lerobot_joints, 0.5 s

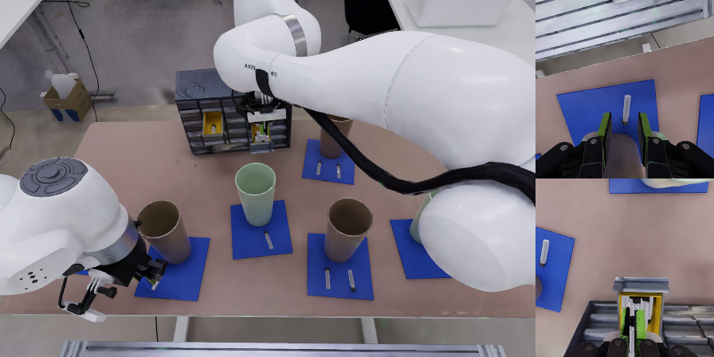R joints 48 33 -14 -72 8 104 -150, 572 25 158, 0 0 -100, -10 100 0, 8. L joints -48 -52 19 -172 18 121 150, 228 269 75, -1 0 -100, 24 97 0, 27. Camera -2 1 717, 60 2 -80, 0 -100 -2
{"right_j1.pos": 48.1, "right_j2.pos": 32.9, "right_j3.pos": -14.1, "right_j4.pos": -72.2, "right_j5.pos": 7.7, "right_j6.pos": 104.3, "right_j7.pos": -149.9, "right_grip.pos": 9, "left_j1.pos": -47.6, "left_j2.pos": -51.7, "left_j3.pos": 19.3, "left_j4.pos": -172.1, "left_j5.pos": 17.7, "left_j6.pos": 120.6, "left_j7.pos": 150.4, "left_grip.pos": 32}

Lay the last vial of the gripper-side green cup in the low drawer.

{"right_j1.pos": 47.4, "right_j2.pos": 35.8, "right_j3.pos": -13.7, "right_j4.pos": -67.3, "right_j5.pos": 8.1, "right_j6.pos": 102.2, "right_j7.pos": -149.6, "right_grip.pos": 0, "left_j1.pos": -48.2, "left_j2.pos": -50.1, "left_j3.pos": 21.2, "left_j4.pos": -172.9, "left_j5.pos": 19.8, "left_j6.pos": 123.3, "left_j7.pos": 149.5, "left_grip.pos": 32}
